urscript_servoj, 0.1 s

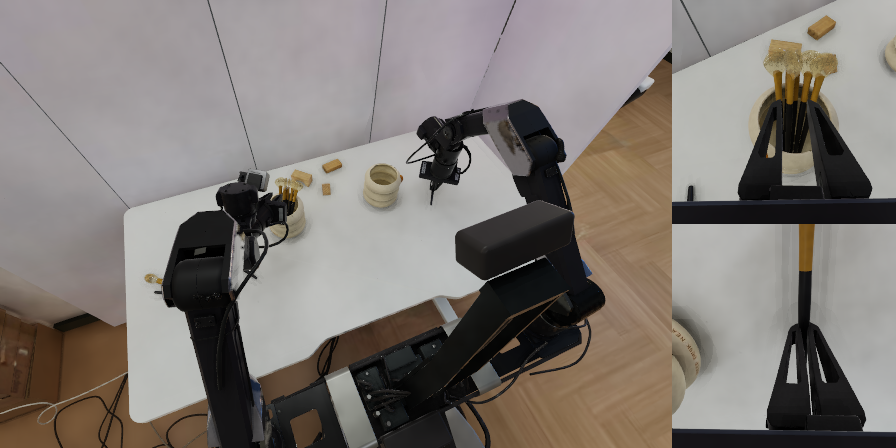R joints 5 142 -97 40 -5 42, 436 -312 49, 11 -9 -99, -61 -79 0, 6. L joints -15 126 -52 -48 -18 6, 478 147 166, 74 -51 -43, -56 -83 3, 21. Camera -44 193 802, 51 -21 -83, -37 -93 0
servoj([0.0819, 2.4845, -1.6921, 0.6937, -0.0821, 0.7294]) # right
rq_move(238) # right
servoj([-0.2698, 2.1915, -0.9056, -0.8296, -0.3061, 0.1027]) # left
rq_move(201) # left

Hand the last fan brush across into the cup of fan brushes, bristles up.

servoj([0.0826, 2.4773, -1.6930, 0.6951, -0.0790, 0.7236]) # right
rq_move(255) # right
servoj([-0.2659, 2.1905, -0.9070, -0.8239, -0.3151, 0.1060]) # left
rq_move(198) # left
